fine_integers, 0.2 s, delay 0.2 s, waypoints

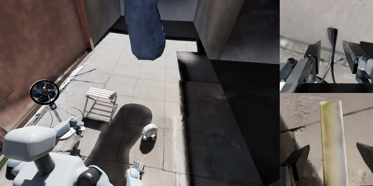R 287 -429 148, 45 -11 -89, -22 -97 0, 75. L 592 300 103, 10 3 -99, -96 -25 -10, 34. Camera -224 -513 1587, 73 11 -67, 14 -99 0
28697,-42927,14799,29798,-3346,7251,7526,59221,29977,10270,-24210,18644,-907,3388

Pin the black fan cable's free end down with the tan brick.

28075,-42904,13527,29759,-3407,7346,7534,59177,30022,9629,-24253,18610,-945,3372
